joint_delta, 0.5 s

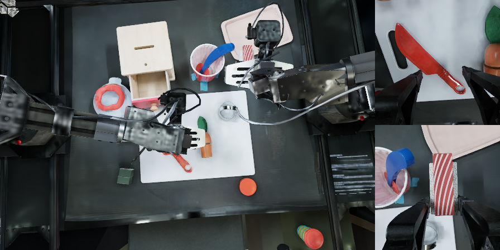R joints 2 -3 29 -33 71 110, 93 -170 140, 52 -4 -85, -7 -100 0, 36. L joints -12 23 -1 5 70 -101, -81 45 73, 9 5 -99, -6 -100 -6, 57. Camera -119 9 706, 13 -1 -99, -7 -100 0

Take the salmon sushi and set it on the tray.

R262541535465410534464 L512603314511501450500
